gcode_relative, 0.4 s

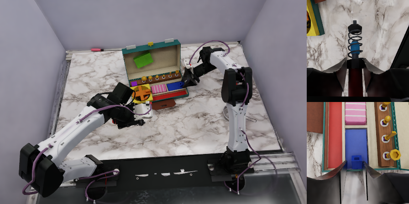R 449 -147 43, -11 82 -56, 99 16 4, 33. L 198 146 127, 15 -39 -91, -99 -13 -11, 33. Camera -127 40 890, 48 -1 -88, -5 -100 -2

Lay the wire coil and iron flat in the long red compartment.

T1 G91 G1 X-4.9 Y-4.2 Z24.7 A-0.3 B1.9 C-0.2 S32.1
T2 G91 G1 X0.0 Y0.0 Z0.0 A0.0 B0.0 C0.0 S0.0
